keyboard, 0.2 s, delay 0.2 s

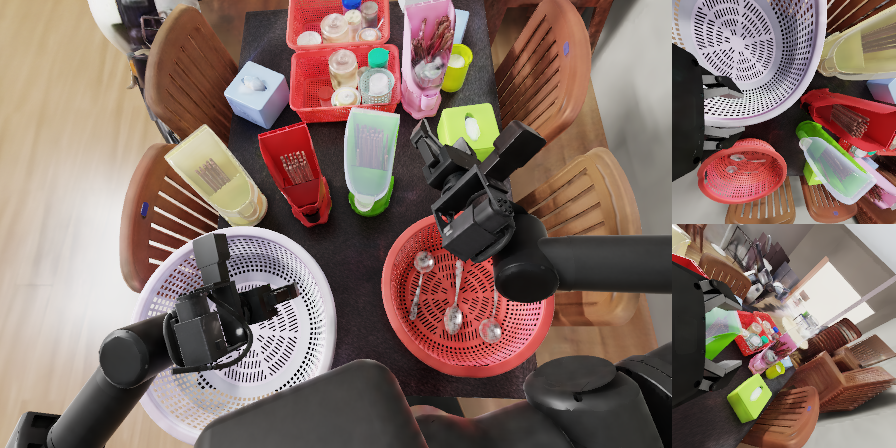R 124 573 360, -11 35 93, 82 56 -11, 79. L -169 689 108, 33 87 35, 90 -40 15, 47. Camera 937, -9 94 33, 100 10 0

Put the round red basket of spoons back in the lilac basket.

R> d24 r28 w44 q5 l10 L> d50 f18 s11 k4 l4 x1
